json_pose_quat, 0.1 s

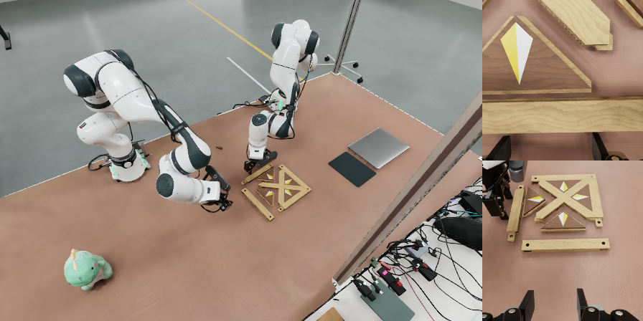R 521 -237 190, -7 61 -79, 99 10 0, 46. L 332 47 6, 0 0 -100, 11 -99 0, 80. Camera 1061 -512 1104, -56 36 -75, 53 85 1
{"right": {"position": [0.521, -0.237, 0.190], "rotation": [0.244, -0.633, -0.702, -0.218], "gripper": 0.046}, "left": {"position": [0.332, 0.047, 0.006], "rotation": [0.002, 0.999, 0.055, 0.001], "gripper": 0.080}}

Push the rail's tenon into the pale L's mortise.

{"right": {"position": [0.522, -0.237, 0.190]}, "left": {"position": [0.342, 0.055, 0.006], "rotation": [0.002, 0.999, 0.051, 0.001]}}
